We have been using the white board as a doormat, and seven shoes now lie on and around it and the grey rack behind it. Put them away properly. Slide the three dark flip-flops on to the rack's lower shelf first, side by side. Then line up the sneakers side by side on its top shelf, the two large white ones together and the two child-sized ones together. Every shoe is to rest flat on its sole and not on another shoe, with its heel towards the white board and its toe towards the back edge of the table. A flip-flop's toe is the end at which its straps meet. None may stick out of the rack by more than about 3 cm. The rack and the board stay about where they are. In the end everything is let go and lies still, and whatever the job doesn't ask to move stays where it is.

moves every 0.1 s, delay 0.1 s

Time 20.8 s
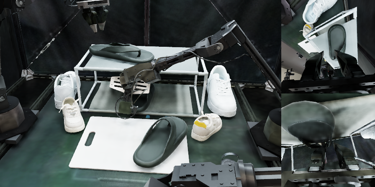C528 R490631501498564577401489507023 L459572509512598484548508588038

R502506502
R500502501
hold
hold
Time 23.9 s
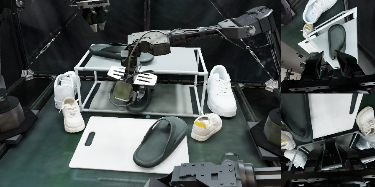C528 R493613448497595531404489524037 L459572509512598484548508588038

R511502462495506502500
R512504455495507502500
R509501463496504502500
R508501466496504501500
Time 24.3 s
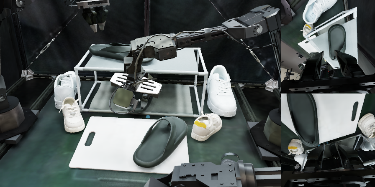C528 R496615437498596527406489532037 L459572509512598484548508588038

R509501469496505501500
R510502469496505501500
R509502471496504501500
R508501476497503501500
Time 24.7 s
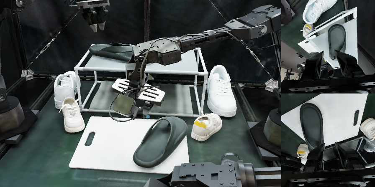C528 R499617428499597525408489538037 L459572509512598484548508588038

R506499482497502501500
R505498484497502501500
R505498485498502501500
R505499485
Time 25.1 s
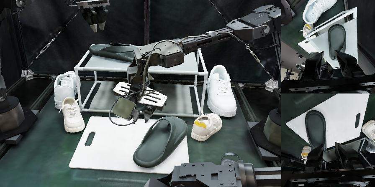C528 R500618424499597523409490541037 L459572509512598484548508588038

R505499484498501501500
R505498485498501501500
R505498485497502501500
R505498488
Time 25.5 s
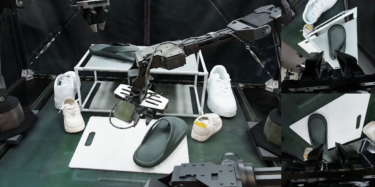C528 R500618421499597522410490542037 L459572509512598484548508588038

R504498491
R503498493
R503497493
R503497493
R503497493
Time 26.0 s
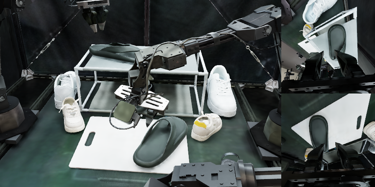C528 R501618420499598521410490543037 L459572509512598484548508588038

R502498494
R501499496
R501500498
hold
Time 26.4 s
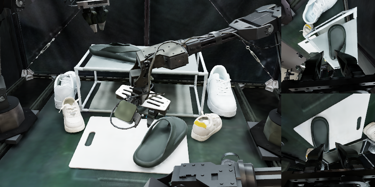C528 R501618418499598520410490543037 L459572509512598484548508588038

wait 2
R500502501504500498500
R501504502507501496500
R501509503513501493500
R500514504517501491500
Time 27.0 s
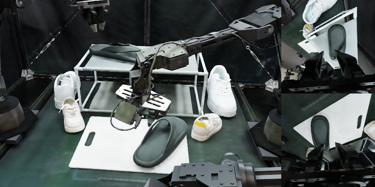C528 R502617419501597525411490544037 L459572509512598484548508588038

R500516505519502490500
R500517505520502489500
R500516507521502489500
R501517508521502489500
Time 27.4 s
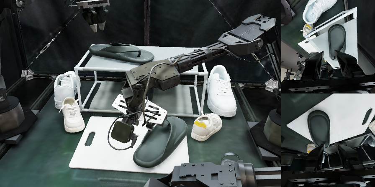C528 R503622420513588546410490543037 L459572509512598484548508588038

R501517508521503490500
R502517508521503490500
R502517510519502491500
R503517512516502492500
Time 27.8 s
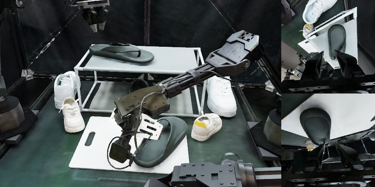C528 R504627422524572565411490544037 L459572509512598484548508588038

R505518517510501495500
R506520521505500498500
R505519522
R504516522
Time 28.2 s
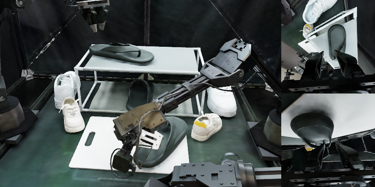C528 R505633426527565572410490542037 L459572509512598484548508588038

R503508517
R502503510
R501500506501501499463
R499498505501501499463
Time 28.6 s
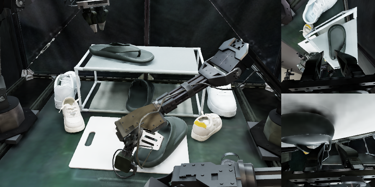C528 R506636430527564571410490543031 L459572509512598484548508588038

R500499505501501499477
R499499504501500500495
R499500503501500500495
R499500502501500500495
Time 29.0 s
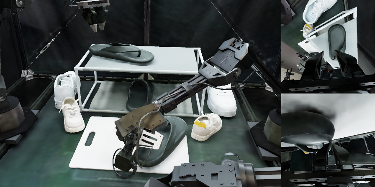C528 R506636431528564572410490543006 L459572509512598484548508588038

R499493499
R498484496
R498474496
R498466496
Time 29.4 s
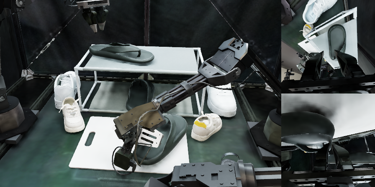C528 R506633431529563572411491544006 L459572509512598484548508588038

R498465496
R498468495
R498479495
R498487496
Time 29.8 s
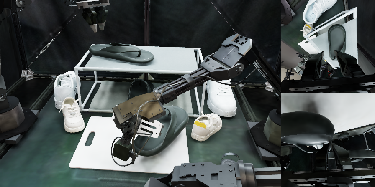C528 R506625431530562572411491545006 L459572509512598484548508588038

R498492496
R498492495
R499492496
R499493496
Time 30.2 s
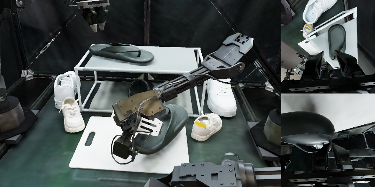C528 R506623431529563572411491544006 L459572509512598484548508588038

R499497497
hold
hold
hold
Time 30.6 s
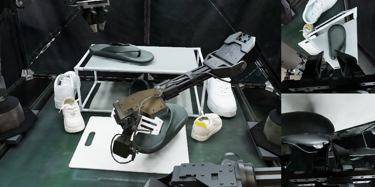C528 R506622430528563572411490544006 L459572509512598484548508588038

R503500508500498500495
R505500516500495500495
R511502528500492499495
R516504538500490498495
R515504536501492498495
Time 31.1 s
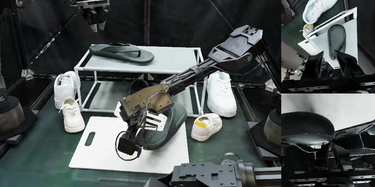C528 R507622435521564574407490536006 L459572509512598484548508588038

R516505536501492499495
R518507537501491499495
R519507537500490498495
R519508540500491498495
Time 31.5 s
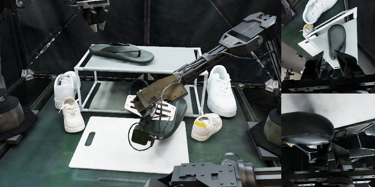C528 R512622446512564576404489525006 L459572509512598484548508588038

R520509542500491498495
R522511542501491498495
R517510530501493498495
R515512530500495498495
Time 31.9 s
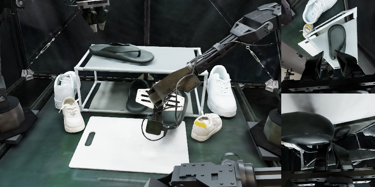C528 R517622460503564577402488514006 L459572509512598484548508588038

R515516534500495497495
R517518540500495497495
R516518545501498497495
R513517544501499497495
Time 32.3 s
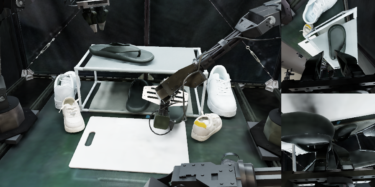C528 R520625471498564577401488508006 L459572509512598484548508588038

R511515535501500497495
R510512536501500497495
R511512539501501496495
R510512532501501496495
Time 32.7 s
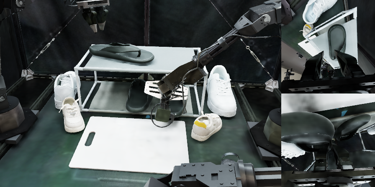C528 R522626483497563578401487506006 L459572509512598484548508588038

R510515528501501496495
R508518523500500496495
R508522522499500496495
R509523524499501496495
